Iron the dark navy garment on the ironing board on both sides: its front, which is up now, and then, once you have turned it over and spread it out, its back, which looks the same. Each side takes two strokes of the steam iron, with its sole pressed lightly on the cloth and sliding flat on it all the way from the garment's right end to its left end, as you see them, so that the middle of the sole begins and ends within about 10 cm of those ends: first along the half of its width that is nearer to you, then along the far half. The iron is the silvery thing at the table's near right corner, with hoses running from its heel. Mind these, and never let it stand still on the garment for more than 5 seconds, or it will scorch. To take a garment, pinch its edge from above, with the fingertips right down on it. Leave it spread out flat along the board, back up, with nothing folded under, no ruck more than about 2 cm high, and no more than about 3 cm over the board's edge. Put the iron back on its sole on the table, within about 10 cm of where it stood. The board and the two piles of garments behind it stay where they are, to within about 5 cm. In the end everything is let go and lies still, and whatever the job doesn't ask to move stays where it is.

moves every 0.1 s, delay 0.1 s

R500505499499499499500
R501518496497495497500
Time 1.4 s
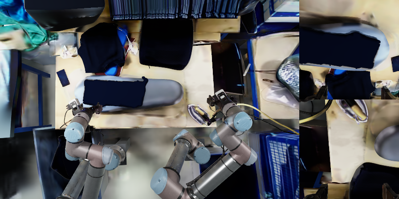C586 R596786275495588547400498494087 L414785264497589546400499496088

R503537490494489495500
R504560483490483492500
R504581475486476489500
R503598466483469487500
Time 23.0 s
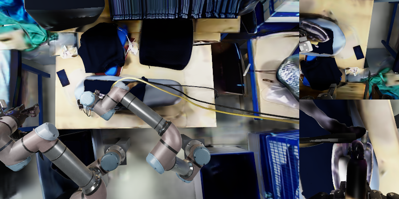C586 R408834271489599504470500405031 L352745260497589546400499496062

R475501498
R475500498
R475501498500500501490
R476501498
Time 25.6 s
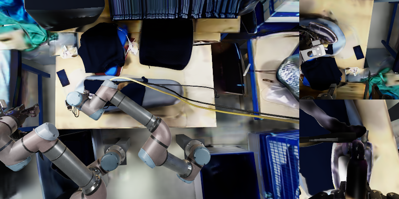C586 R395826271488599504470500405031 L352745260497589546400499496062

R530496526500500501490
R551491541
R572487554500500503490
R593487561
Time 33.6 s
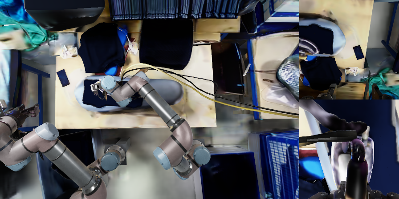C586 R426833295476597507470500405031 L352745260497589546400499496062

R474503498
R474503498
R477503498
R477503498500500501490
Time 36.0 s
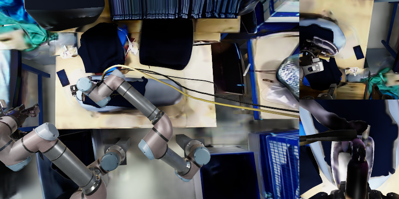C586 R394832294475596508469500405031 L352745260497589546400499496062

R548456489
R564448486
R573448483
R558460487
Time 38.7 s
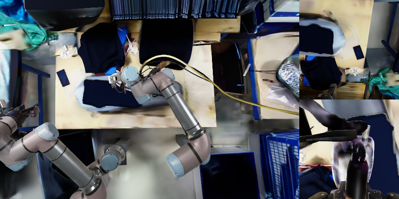C586 R463805304478597510465501406031 L352745260497589546400499496062

R650502519500507497490
R626502513499505498490
R648506503499507498490
R609506498499505499490
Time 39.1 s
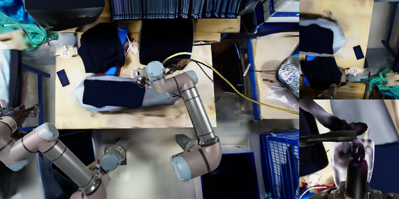C586 R494804309480597511461502408031 L352745260497589546400499496062

R631511486499506498490
R647518470499507498490
R621517472499506498490
R632524456498507499490
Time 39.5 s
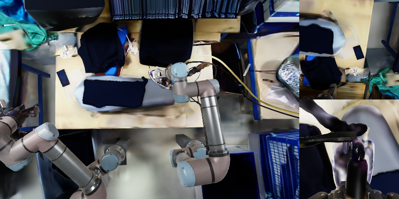C586 R526806307482598511456502410031 L352745260497589546400499496062

R594520464499505499490
R604527449499506500490
R608536434499507500490
R586531444499506500490
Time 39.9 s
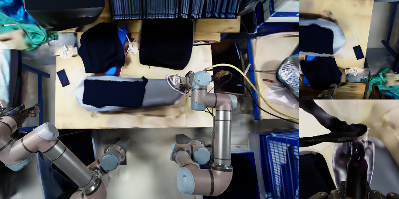C586 R553811297484598511452502412031 L352745260497589546400499496062

R586540431499507500490
R579548424499508501490
R575557415499508501490
R556547432499507501490
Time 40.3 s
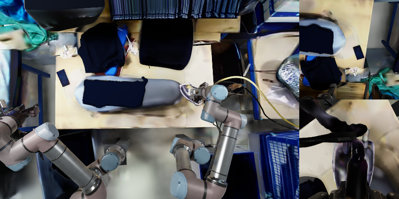C586 R575820281484598512447501415031 L352745260497589546400499496062

R546551432499507502490
R536553435500506502490
R531557436500506502490
R525557440500506502490
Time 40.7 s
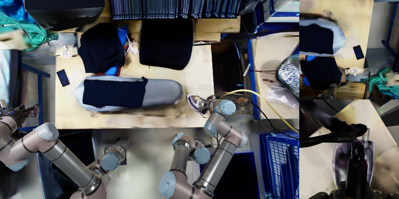C586 R588832263484598512442501419031 L352745260497589546400499496062

R518553449500506502490
R512545459500505502490
R507534471500504501490
R504523482
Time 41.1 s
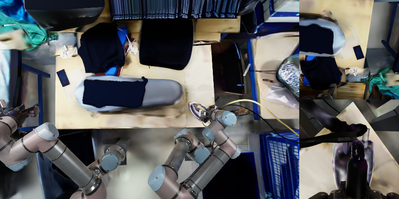C586 R593845250484598513438500422031 L352745260497589546400499496062

R502514490
R500508495
R500504498
R500502499
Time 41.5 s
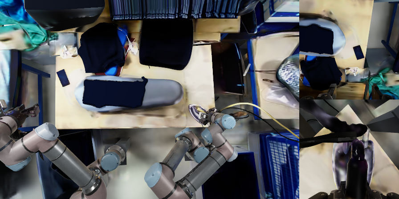C586 R594849247484598514437500423031 L352745260497589546400499496062

hold
hold
hold
hold
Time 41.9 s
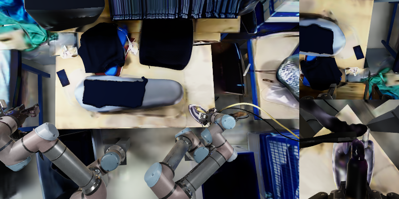C586 R594849247484598514437500423031 L352745260497589546400499496062

R500506500
R500512500
R500518500
R500521500
R500523500
R500524500
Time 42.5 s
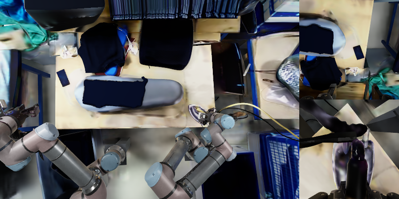C586 R594853247483598513437500423031 L352745260497589546400499496062

R500525500
R500520500
R500516500
R500512500
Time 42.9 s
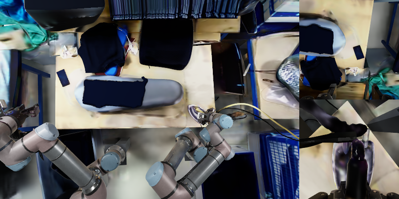C586 R594858247483598513437500423031 L352745260497589546400499496062

R500509500
R499507500
R499505500
R499503500
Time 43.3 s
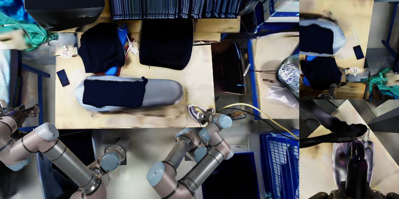C586 R594861247483598513437500423031 L352745260497589546400499496062

R500502500500500500517
R500501500500500500517
R500500500500500500517
R500500500500500500517
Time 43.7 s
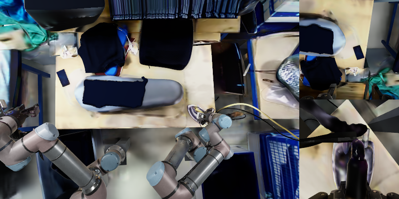C586 R594861247484598514437500423031 L352745260497589546400499496062

R500500499500500500517
hold
hold
hold
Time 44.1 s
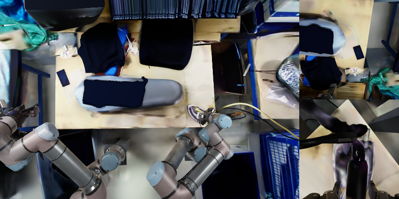C586 R594861247484598514437500423048 L352745260497589546400499496062

hold
hold
hold
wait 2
R500499501500500500517
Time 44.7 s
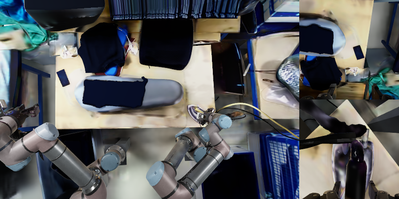C586 R594861247483598514437500423048 L352745260497589546400499496062

R500498501500500500517
R500491501500500500521
R500485501500500500521
R500466501500500500514
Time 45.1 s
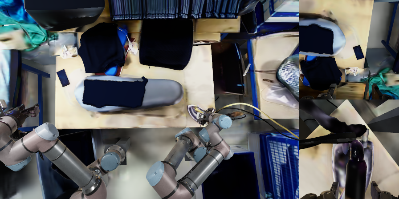C586 R594861247483598513436500423060 L352745260497589546400499496062

R500448500
R496434503
R491425505
R476426514501500500492
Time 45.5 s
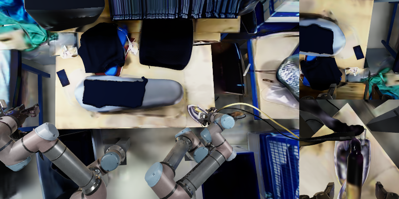C586 R594851247483598513436500423069 L352745260497589546400499496062

R462430522501500500491
R466449520501500500491
R474466515
R484481509500500500495
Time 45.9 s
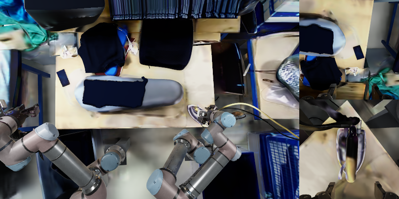C586 R587834251483598514436500423063 L352745260497589546400499496062

R492490504
R496495502
R498498501
hold
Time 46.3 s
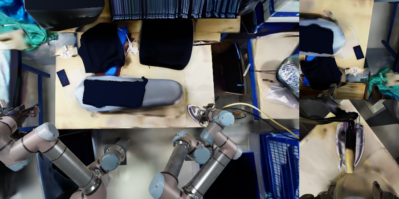C586 R584831252483598514436500423061 L352745260497589546400499496062

hold
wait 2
R500499502500499500500
R499494509499497500500
R496488520498493499500
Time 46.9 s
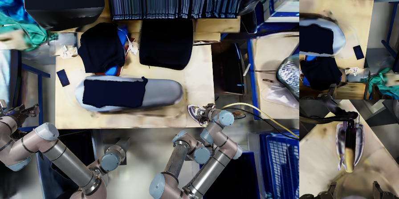C586 R584831253483598514437500423061 L352745260497589546400499496062

R490481535497489498500
R483476552497486497500
R471475569496482496500
R456478586496479495500
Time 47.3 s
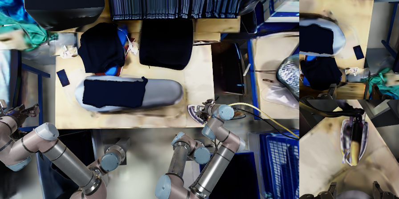C586 R582827260484598510443499418061 L352745260497589546400499496062

R436485600495476494500
R412496610496474493500
R424501586497480495500
R403512587498479494500
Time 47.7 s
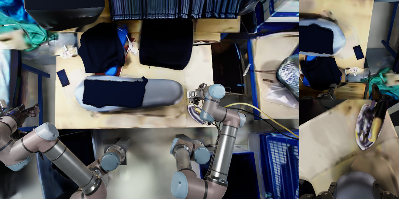C586 R572822279486599504457498410061 L352745260497589546400499496062

R382524583498478494500
R401522563499483495500
R379532560499481495500
R408526541500487496500
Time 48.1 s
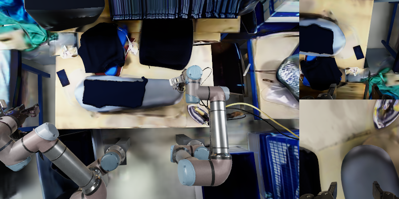C586 R546826302491600500475498403061 L352745260497589546400499496062

R386536538500485495500
R370545531501484495500
R392538522501487496500
R383544514501486496500
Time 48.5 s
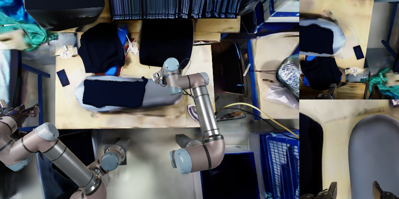C586 R523833311495600499486498401061 L352745260497589546400499496062

R385546506501486496500
R392545500501487497500
R412537497501490497500
R440526496501493498500
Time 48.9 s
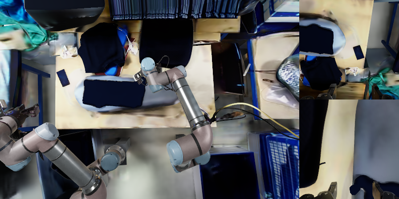C586 R492844315499600499499499400061 L352745260497589546400499496062

R464516497500496499500
R481509498
R491504499
R496502499
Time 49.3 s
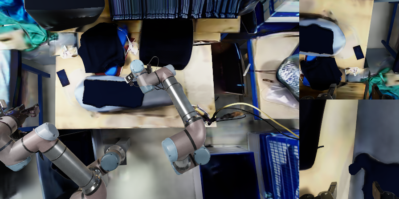C586 R481849314500600500504500400061 L352745260497589546400499496062

R498501500
hold
hold
hold
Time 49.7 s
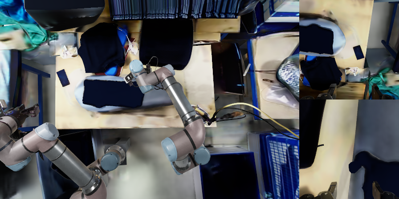C586 R480850314500600500504500400061 L352745260497589546400499496062

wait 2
L500504504499502501500
L501517516498507502500
L502536533495515505500
L506560552491525507500
L512584570488535510500
L521607584486544512500
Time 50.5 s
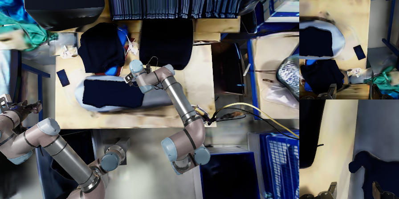C586 R480850314500600499504499400061 L352750265498590544400496503062

L519589568488537510500
L529603572487542511500
L540617573486548512500
L534596558489539509500
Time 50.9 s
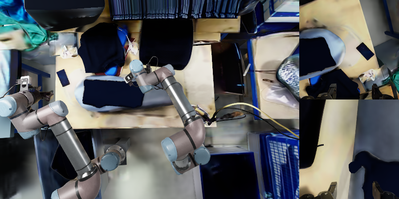C586 R480850314500600499504499400061 L357776285503594533409489540062

L545611559487545510500
L555621556486550510500
L546598543489540508500
L554608539488545509500
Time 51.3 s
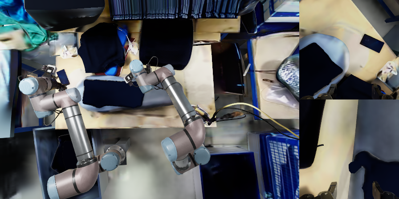C586 R480850314500600499504499400061 L367802300505598521431488572062

L559611533488547509500
L548588524490537507500
L550590519490539506500
L548585513490536506500
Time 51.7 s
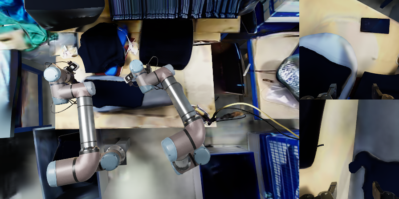C586 R480850314500600499504499400061 L380826308503599510462492592062

L545578509491534505500
L537563505492527504500
L525543502495519503500
L515526501497511502500
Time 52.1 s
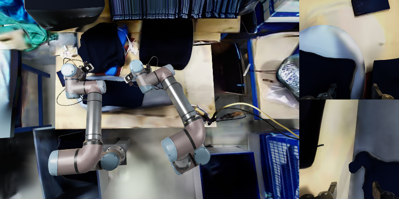C586 R480850314500600499504499400061 L390843311501600503486497599062

L508514500498506501500
L504507500499503500500
L502504500
L501503500
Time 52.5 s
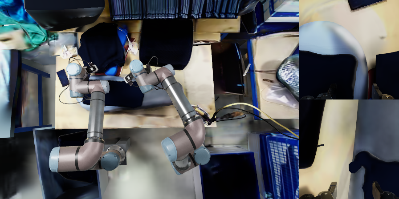C586 R480850314500600499504499400061 L393849311500600500495500600062

L501502500
hold
hold
hold
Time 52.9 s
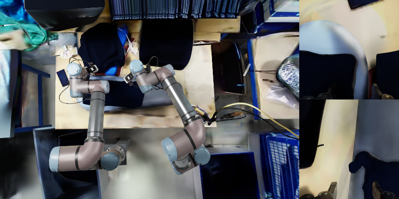C586 R480850314500600499504499400061 L393850311500600500496500600062

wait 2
R500501499500500500483 L500500500500500500482
R500502499500500500483 L500501500500500500482
R501503499500501500483 L500502501500500500482
R501504499 L500503501
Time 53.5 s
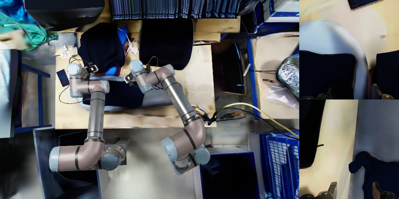C586 R480850314500600499504499400057 L394850311500600500496500600055

R501504499501501500490 L500504501500500500495
R501504500 L501504501
R501503500 L501504501
R500503500 L501504501
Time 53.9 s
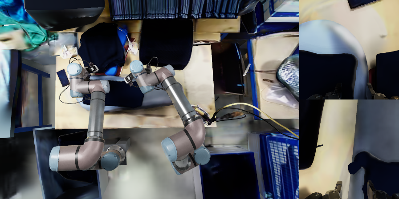C586 R481851314500600500503500400043 L394850311500600500496500600044

R500503499 L501505501
R500504499 L501505501500501500500
R500504499 L501505501
R501504499 L501504501
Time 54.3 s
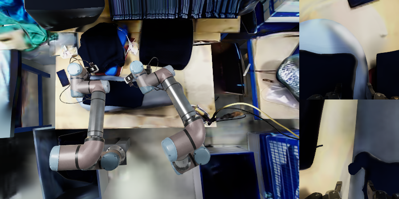C586 R481852314500600500503500400043 L394851312500600500496500600044

R501504499 L500504501
R501504499 L500504501
R501504500500501500500 L500504501
R501504500 L500504501
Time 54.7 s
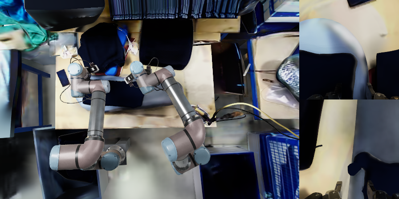C586 R481853314500600500503500400043 L394852312500600500497500600044

R500504500 L501504501
R500504500 L501504500
R500505500 L501504500
R500505500 L500504500
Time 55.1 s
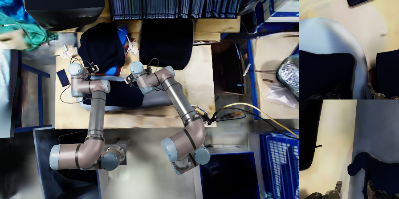C586 R481853314500600501502501400043 L394853312500600500497500600044

R500506500 L500505500
R501506500 L500505500
R501506500 L500505500
R501506500 L500504500
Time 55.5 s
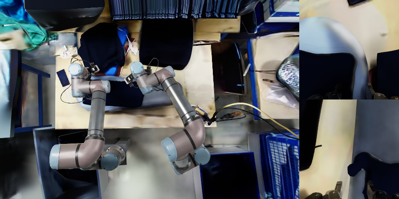C586 R481854314500600501502501400043 L394854312500600500497500600044

R500506500 L500504500
R500506500 L500504500
R500506500 L500504500
R500507500 L500505500
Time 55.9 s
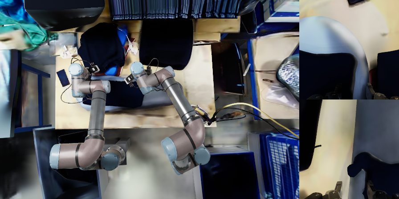C586 R481855314500600501502501400043 L394855312500600500497500600044

R500507500 L500505500
R500507500 L500505500
R501505500 L500504500
R501505500 L500503500
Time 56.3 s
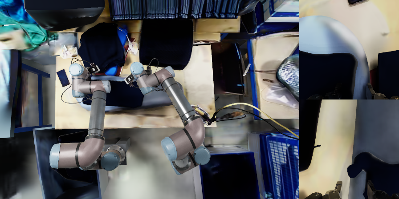C586 R481856314500600501502501400043 L394856312500600500497500600044

R501505500 L500503500
R500506500 L500504500
R500505500 L500503500
R500505500 L500503500
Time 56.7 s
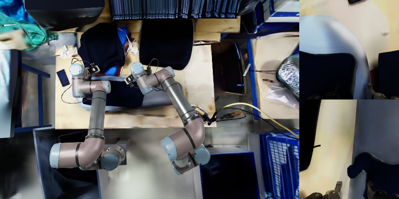C586 R481857314500600501502501400043 L394857312500600500497500600044

R500505500 L500503500
R500505500 L500503500
R500505500 L500503500
R501505500 L500503500
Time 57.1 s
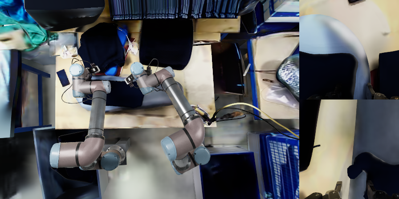C586 R481857314500600501502501400043 L394858312500600500497500600044

R501505500 L500503500
R501506500 L500503500
R500505500 L500503500
R500505500 L500503500
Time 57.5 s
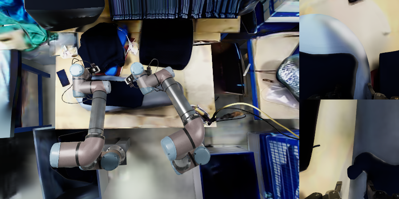C586 R481858314500600501502501400043 L394859312500600500497500600044

R500500500 L500500500
hold
hold
hold
R500498500500500500460 L500498500500500500460
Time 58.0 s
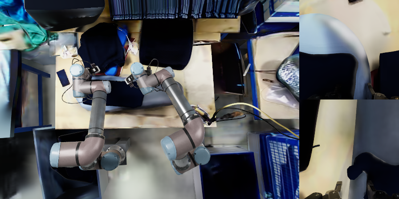C586 R481858314500600500502500400043 L394859312500600500497500600044

R500497500500500500460 L500496500500500500460
R500497500500500500460 L500496500500500500460
R500497500 L500496500
R500498500500500500464 L500495500500500500469
